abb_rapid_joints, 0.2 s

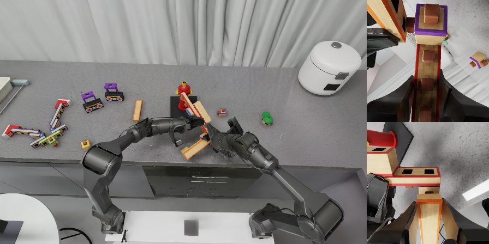R joints 37 70 -60 2 44 81, 263 -82 128, 48 41 -78, -53 -57 -63, 31. L joints -24 101 -62 72 -58 80, 341 -48 139, 21 -97 -10, 63 22 -74, 31. Camera -145 11 870, 55 1 -83, 3 -100 0
T_ROB_R: MoveAbsJ [37.4,69.9,-59.8,2.1,44.4,81.2], vmax, fine, tool0;
T_ROB_R: g_MoveTo 30.9;
T_ROB_L: MoveAbsJ [-23.7,101.5,-62.4,72.1,-58.4,80.3], vmax, fine, tool0;
T_ROB_L: g_MoveTo 31.2;

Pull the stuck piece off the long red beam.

T_ROB_R: MoveAbsJ [37.2,70.6,-60.2,2.4,44.5,81.4], vmax, fine, tool0;
T_ROB_R: g_MoveTo 0.0;
T_ROB_L: g_MoveTo 0.0;
